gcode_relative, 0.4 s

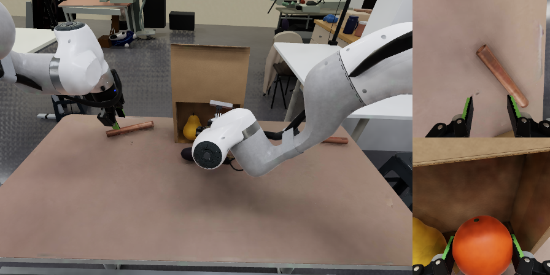R 622 -29 55, 89 -14 -42, -16 -99 0, 76. L 607 333 91, 25 -5 -97, 96 -12 25, 54. Camera -64 33 559, 78 -2 -62, 1 -100 4

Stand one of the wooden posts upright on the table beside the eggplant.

T1 G91 G1 X15.1 Y-2.2 Z-11.4 A0.0 B0.0 C0.0 S35.6
T2 G91 G1 X13.9 Y17.4 Z-6.6 A-6.7 B7.7 C12.6 S54.5
